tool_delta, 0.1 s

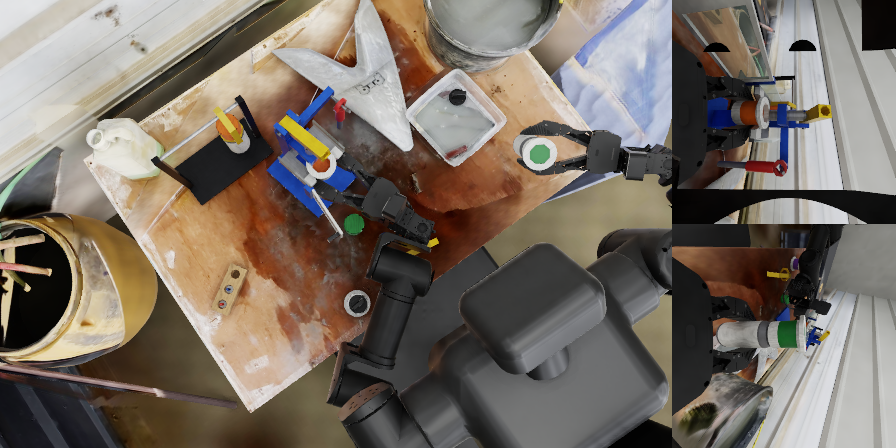R 383 1051 292, -93 33 16, 3 -38 92, 50. L -39 1066 253, -87 5 50, 50 0 87, 46. Camera 1210, 0 99 12, 100 0 0

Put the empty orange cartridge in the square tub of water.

R500500500500500500458 L499498491500500500454
